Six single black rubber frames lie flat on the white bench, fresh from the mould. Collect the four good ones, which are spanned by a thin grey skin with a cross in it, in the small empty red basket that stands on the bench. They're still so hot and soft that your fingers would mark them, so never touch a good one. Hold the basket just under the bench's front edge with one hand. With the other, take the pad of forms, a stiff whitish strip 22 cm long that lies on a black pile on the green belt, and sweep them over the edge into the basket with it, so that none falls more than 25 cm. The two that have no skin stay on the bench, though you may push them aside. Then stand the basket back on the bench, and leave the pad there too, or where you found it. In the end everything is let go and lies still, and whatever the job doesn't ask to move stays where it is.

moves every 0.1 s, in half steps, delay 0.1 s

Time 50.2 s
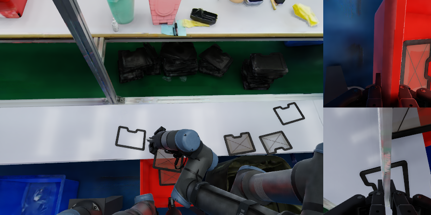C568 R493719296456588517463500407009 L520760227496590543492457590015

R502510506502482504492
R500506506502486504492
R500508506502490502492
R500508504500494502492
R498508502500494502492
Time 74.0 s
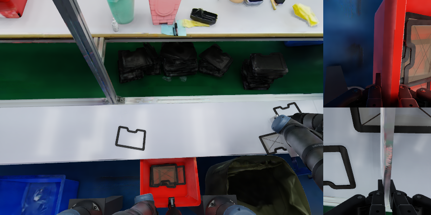C568 R665722326488592538404498474009 L520760227496590543492457590015

R595502434504508500492
R568502449504506500492
R541500470
R519500487
R506500496
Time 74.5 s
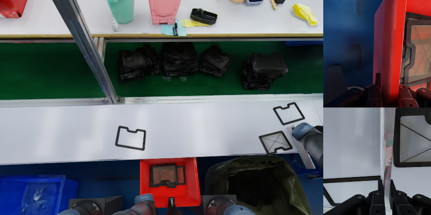C568 R682722314490591541402499478009 L520760227496590543492457590015

R500502498
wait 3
R500512500
R500524500
R500522500
R500514500
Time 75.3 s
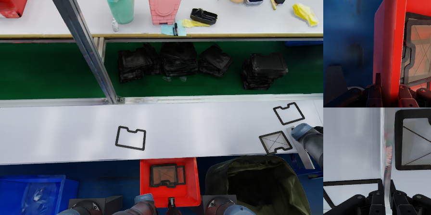C568 R683724314490591541402499478009 L520760227496590543492457590015

R500506500
R488506499500506500492
R476502499500510500492
R478500499500510500492
R478500501500508500492
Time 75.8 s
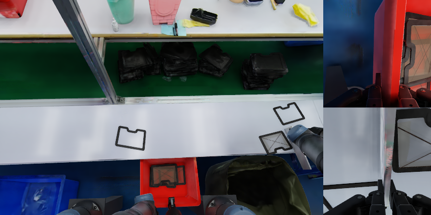C568 R680726314492591541402499482009 L520760227496590543492457590015

R476500503500510500492
R466500502500512500492
R468500503500512500492
R468500503500512500492
R468500503500512500492
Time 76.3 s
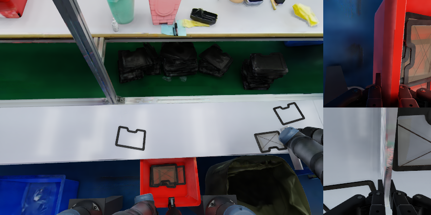C568 R674726314496591542400500490009 L520760227496590543492457590015

R466500502500512500492
R468500507500510500492
R468500509500508500492
R467498511
R467498511500506500492
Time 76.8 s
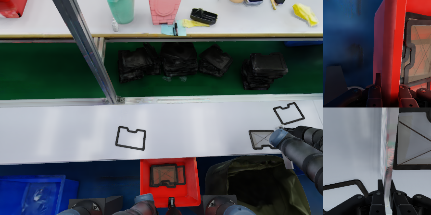C568 R667726315499591542400500498009 L520760227496590543492457590015

R469498511
R469500511500506500492
R469498511500506500492
R474498509500506500492
R476498509
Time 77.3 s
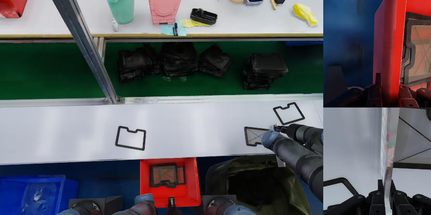C568 R660726318501591542400499503009 L520760227496590543492457590015

R473500511502502498492
R469498513
R469498513
R469498513500502500492
R469498513
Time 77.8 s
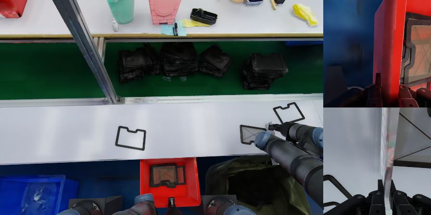C568 R654726320502590543400500504009 L520760227496590543492457590015

R469498511
R476498509
R474498507
R472498507
R468498507
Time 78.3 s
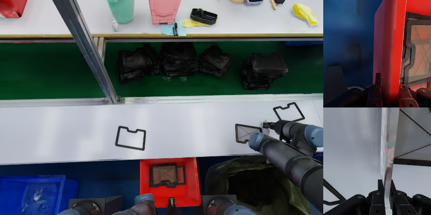C568 R647726322502590543400500505009 L520760227496590543492457590015

R470498509
R468498507
R468498507
R468500507
R474498507
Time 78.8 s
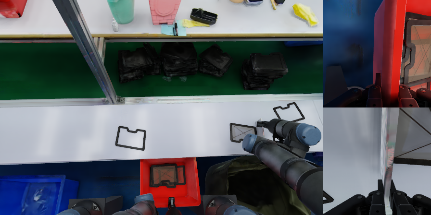C568 R640726324502590543400500505009 L520760227496590543492457590015

R474498505
R472498503
R468500503
R468498503
R468498503
